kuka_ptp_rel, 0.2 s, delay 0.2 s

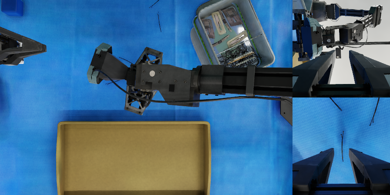R joints -5 30 1 0 57 14, 38 -5 29, 0 3 -100, 94 -33 -1, 17. L joints 53 -25 75 59 -67 -124, 96 189 228, 2 -100 0, 0 0 100, 18. Camera 3 0 699, 0 -2 -100, 0 -100 2

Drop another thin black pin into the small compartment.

R: PTP_REL {A1 0.01, A2 0.41, A3 0.04, A4 0.00, A5 -0.43, A6 0.01}
R: GRIP(18.1)
L: GRIP(18.1)
